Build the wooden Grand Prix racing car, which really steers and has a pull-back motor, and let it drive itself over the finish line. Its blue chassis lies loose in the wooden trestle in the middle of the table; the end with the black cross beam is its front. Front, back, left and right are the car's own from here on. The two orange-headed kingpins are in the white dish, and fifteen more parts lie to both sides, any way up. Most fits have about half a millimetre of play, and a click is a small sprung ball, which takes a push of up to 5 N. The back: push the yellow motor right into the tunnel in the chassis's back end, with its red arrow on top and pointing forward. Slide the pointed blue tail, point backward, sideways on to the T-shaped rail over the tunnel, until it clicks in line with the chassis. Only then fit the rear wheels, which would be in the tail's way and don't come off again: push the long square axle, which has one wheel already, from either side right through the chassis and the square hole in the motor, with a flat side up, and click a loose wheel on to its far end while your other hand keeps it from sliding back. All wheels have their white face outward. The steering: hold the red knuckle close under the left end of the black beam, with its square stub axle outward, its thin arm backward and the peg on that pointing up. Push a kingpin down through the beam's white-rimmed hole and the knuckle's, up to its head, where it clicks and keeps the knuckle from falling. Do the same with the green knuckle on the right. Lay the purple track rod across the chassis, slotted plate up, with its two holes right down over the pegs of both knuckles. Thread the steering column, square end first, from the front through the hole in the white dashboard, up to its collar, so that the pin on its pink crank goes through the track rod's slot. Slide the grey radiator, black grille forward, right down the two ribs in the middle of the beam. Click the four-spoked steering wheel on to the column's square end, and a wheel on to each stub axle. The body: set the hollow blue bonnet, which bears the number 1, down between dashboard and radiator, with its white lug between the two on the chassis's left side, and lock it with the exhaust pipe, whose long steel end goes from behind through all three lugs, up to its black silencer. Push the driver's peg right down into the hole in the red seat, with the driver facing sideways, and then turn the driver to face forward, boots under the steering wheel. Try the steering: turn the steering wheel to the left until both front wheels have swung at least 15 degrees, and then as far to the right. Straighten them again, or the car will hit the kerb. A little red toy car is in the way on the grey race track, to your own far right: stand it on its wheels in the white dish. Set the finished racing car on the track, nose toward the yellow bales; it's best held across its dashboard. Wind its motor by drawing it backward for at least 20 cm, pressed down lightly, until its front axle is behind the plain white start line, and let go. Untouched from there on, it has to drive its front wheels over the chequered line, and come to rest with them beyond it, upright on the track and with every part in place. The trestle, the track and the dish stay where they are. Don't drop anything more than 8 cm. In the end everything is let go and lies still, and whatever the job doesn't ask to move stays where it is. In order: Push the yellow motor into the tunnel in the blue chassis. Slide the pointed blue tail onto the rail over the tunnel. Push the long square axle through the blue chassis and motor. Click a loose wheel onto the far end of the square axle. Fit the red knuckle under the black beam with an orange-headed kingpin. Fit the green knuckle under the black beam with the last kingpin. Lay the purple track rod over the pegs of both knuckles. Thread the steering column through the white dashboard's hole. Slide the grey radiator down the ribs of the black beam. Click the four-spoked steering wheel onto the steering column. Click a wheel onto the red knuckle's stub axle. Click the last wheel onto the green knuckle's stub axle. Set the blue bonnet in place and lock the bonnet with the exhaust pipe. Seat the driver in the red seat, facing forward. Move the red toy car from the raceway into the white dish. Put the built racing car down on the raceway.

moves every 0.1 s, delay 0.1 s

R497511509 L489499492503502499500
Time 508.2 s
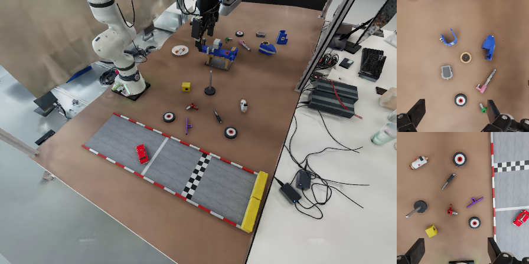C556 R503594417491600503450498413088e409548474 L631598638503600496450498414087e531546706

R494523518500498500500 L477497484507505498500
R493526522 L474497482508505498500
R490531527499497498500 L471498482511506497500
R488532530499497497500 L473498485513507497500
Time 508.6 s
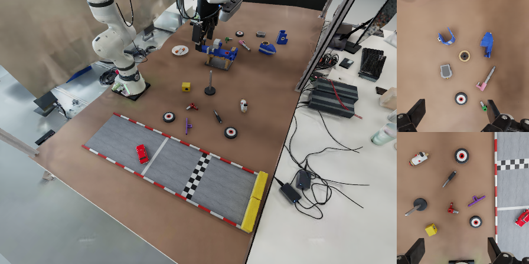C556 R502601421490599503453498412088e406548476 L625599632504600501445503417087e530546705

R485535533499496497500 L475499488514508496500
R486527528499497497500 L482498491511506497500
R486528528499497497500 L485499491511505497500
R486530529499497497500 L487500492512506497500
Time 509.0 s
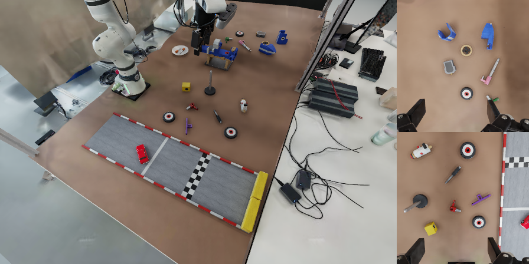C556 R499610429490599502456498410088e400546480 L618599628508599512438514423087e529547703

R486534532500496496500 L486500490514507497500
R488527526500497497500 L489498490511505498500
R488528527500497496500 L489498488512506497500
R488530527500496496500 L489498489512506497500
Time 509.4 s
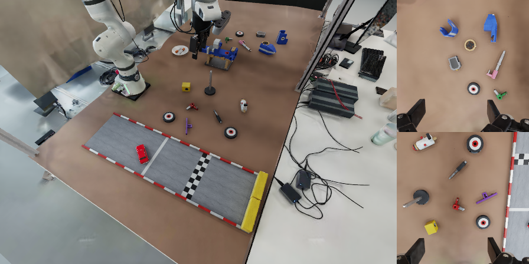C556 R497619436490600502460498408088e395545484 L614601626512597522433524430087e529547701

R488534531500495496500 L487498488514507496500
R489527525500496496500 L489497489511505497500
R489528526499496496500 L489497488511506497500
R488529526499495496500 L489498488512506497500
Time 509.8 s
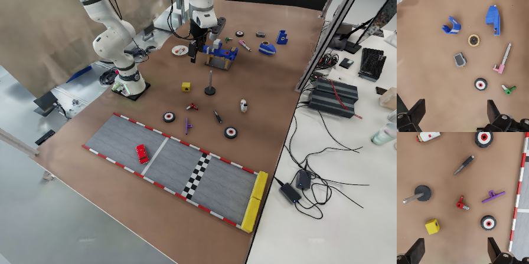C556 R494629443491600502463499407088e390544487 L609602623517593532429534438087e530548697

R488533530500495496500 L487498487514507497500
R490525525500496496500 L490497489511506497500
R489526525500495496500 L489498487511506497500
R489528525500495496500 L489498488512507497500
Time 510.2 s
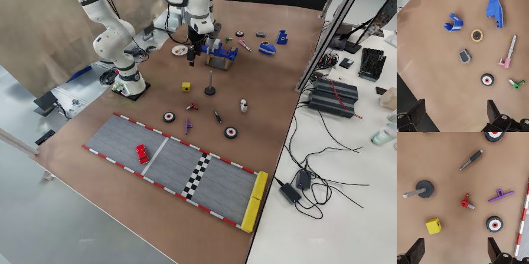C556 R492638450492600501467499406088e387544489 L605603620522589541426542448087e530549693

R489532529500494496500 L487497487513508497500
R491526523500495497500 L489497488511506497500
R490527524500495496500 L489497488511507497500
R490528525500495496500 L489497488512507497500
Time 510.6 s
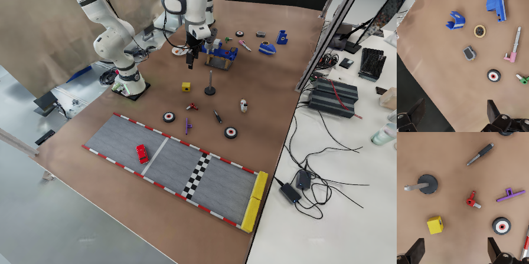C556 R489647457493600501471499404088e384545491 L601604617528583548424550458087e531551689

R490532528500494496500 L487497487514509497500
R491525523500495496500 L489497489511507498500
R491526523500495496500 L488498487512507498500
R491528523500495496500 L488497488512508498500
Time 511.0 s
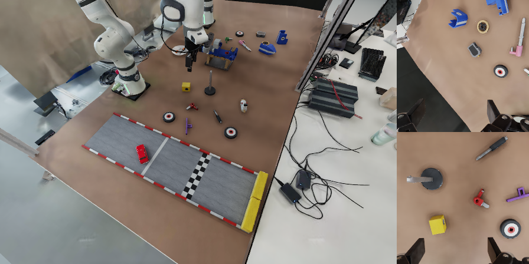C556 R487657464494600500476499403088e383545492 L597606614534576555423556470087e531553685

R490532526500494496500 L487497486514509498500
R492525522500495497500 L489496488511507498500
R492527522500495497500 L488497487512507498500
R493529523501495496500 L488497487513508498500
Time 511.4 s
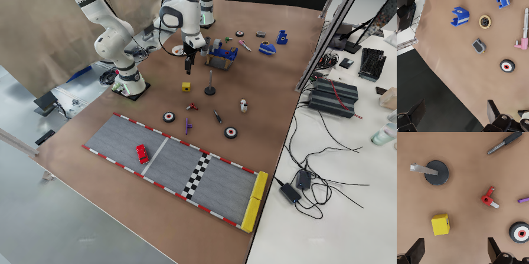C556 R484666471495600500480499402088e383545492 L593607611541569560423561482087e530555680

R493534526501495496500 L486497486514509498500
R494528521501496497500 L489497488511507498500
R494530521501495498500 L488497487511507498500
R495533521501495497500 L487497487512507498500
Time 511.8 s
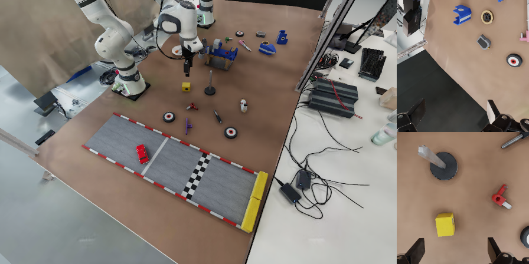C556 R481675477496600500485499401088e384545492 L589608608548561564424564496087e530557676

R495538524501495497500 L486497486514508498500
R496531519501496498500 L488497487512507498500
R496533518501496498500 L486498486512507498500
R498535518501497498500 L485498486513508498500
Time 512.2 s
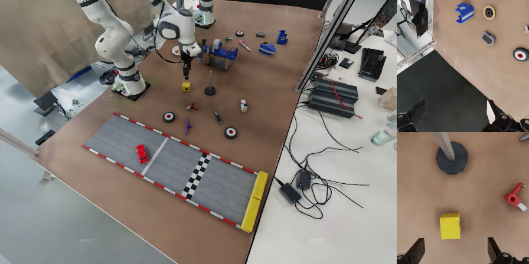C556 R479685482497600500489500401088e389545491 L585609605554552566426566509087e528559672

R498539519500497498500 L484497485515508498500
R498541516 L479498482518511497500
R499540511 L476500479520512496500
R501528505 L473502477522514495500
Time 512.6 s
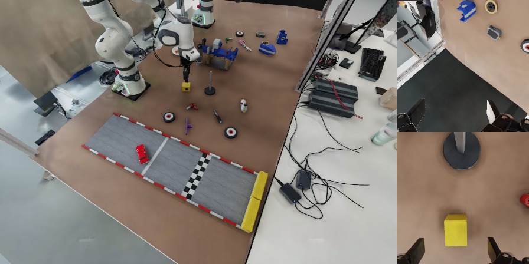C556 R478696487498600500492500400088e397545490 L580610601563540567430566527087e526563667

R503516502 L471503476523514495500
R504506500 L471503477523514494500
R505500499 L472503478523514494500
R506498498 L472502480524514494500
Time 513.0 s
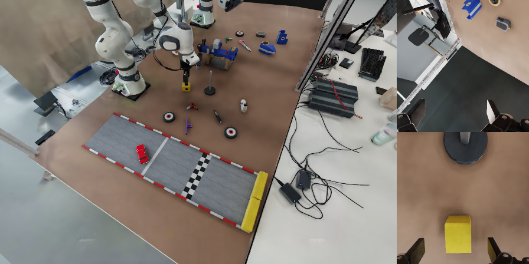C556 R477701488498600501492501400088e403546488 L572613594575523563439561551087e522568660

R506498498 L472502481524514494500
R505498498 L472501481524514494500
R503499499 L472501481524514494500
R502499499 L472501480524514493500
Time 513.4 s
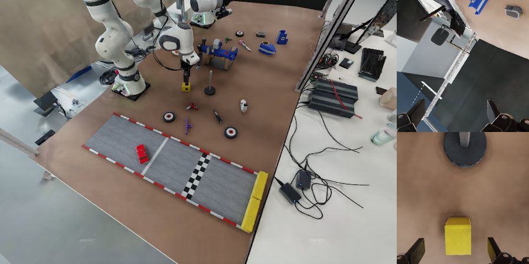C556 R478700488499600500492500400088e403546488 L564616588584506554451550571087e517572656

L472501481524514493500
L472501481524515493500
L471501481524515493500
L471500481524515493500
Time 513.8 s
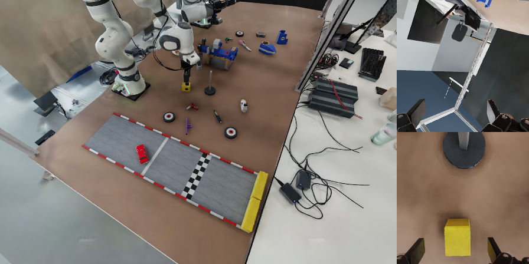C556 R478700487499600500492500400088e403546488 L556618581591491540466534587087e512574654

L471501480524515493500
L472502479524515493500
L473503477523515493500
L473505476523516494500
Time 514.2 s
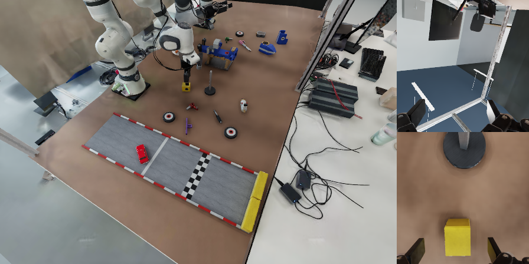C556 R478700488499600500492500400088e403546488 L547620576595478523481515597087e509575653

L473506475524516494500
L473506476524517494500
L473505476524517494500
L473504477524517493500
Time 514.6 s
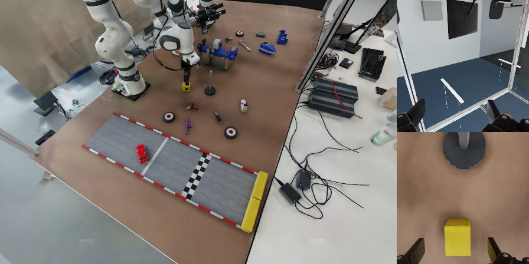C556 R478700488499600500492500400088e403546488 L539624569595470502496494600087e506575654

L473502477524517493500
L472501478524517493500
L472500478524517494500
L472500479524517494500
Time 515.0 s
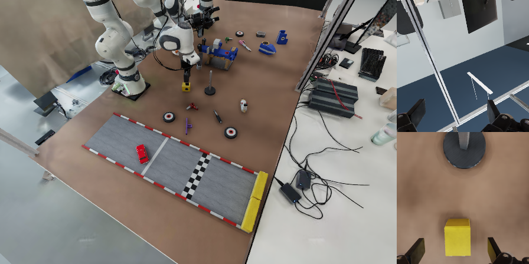C556 R478700488499600500492500400088e403546488 L531628562593467481510472596087e504574655

L472500480524517493500
L472500480524517493500
L472501481524517493500
L471501481524517493500
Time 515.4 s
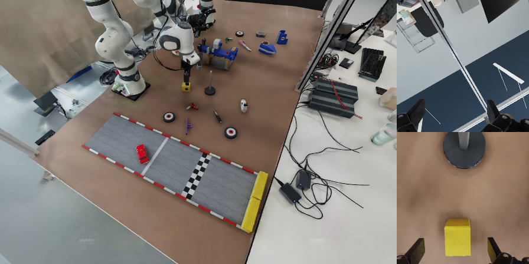C556 R478700488499600500492500400088e403546488 L523631555586470460523451584087e503570658

L471501481524517493500
L471502481524518492500
L471503482523518492500
L472505482521516493500
